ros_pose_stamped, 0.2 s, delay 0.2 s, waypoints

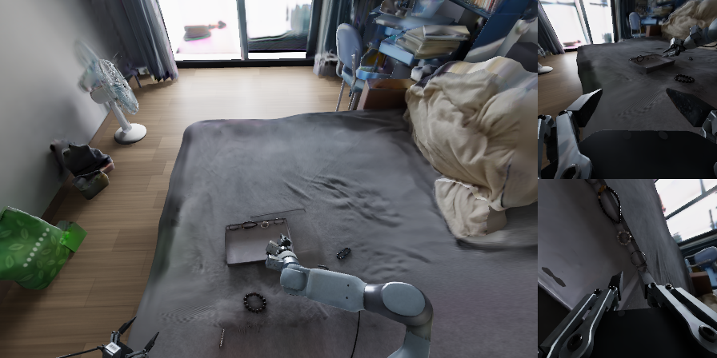R 681 -9 67, 82 14 -55, 56 -35 75, 28. L 301 442 154, 88 -39 -26, -39 -92 2, 101. Camera 151 24 1113, 64 2 -76, 3 -100 0
right_pose: {position: {x: 0.6812, y: -0.0094, z: 0.0671}, orientation: {x: 0.705, y: 0.528, z: 0.421, w: 0.216}}
right_gripper: {position: 0.0284}
left_pose: {position: {x: 0.3007, y: 0.4425, z: 0.1544}, orientation: {x: 0.779, y: -0.153, z: 0.593, w: 0.131}}
left_gripper: {position: 0.1014}

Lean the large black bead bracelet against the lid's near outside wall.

right_pose: {position: {x: 0.5881, y: 0.0131, z: 0.0833}, orientation: {x: 0.783, y: 0.504, z: 0.348, w: 0.107}}
right_gripper: {position: 0.0291}
